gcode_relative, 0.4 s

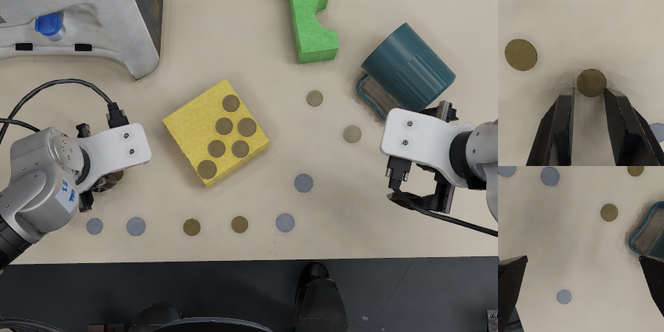R 276 -186 102, 9 42 -90, 98 -21 -1, 84. L 259 177 13, 8 -17 -98, -93 -37 -1, 22. Camera 138 -15 852, 16 1 -99, 5 -100 0

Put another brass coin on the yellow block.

T1 G91 G1 X0.0 Y0.0 Z0.0 A0.0 B0.0 C0.0 S84.6
T2 G91 G1 X19.7 Y-26.1 Z43.6 A-0.1 B0.0 C-0.1 S13.4
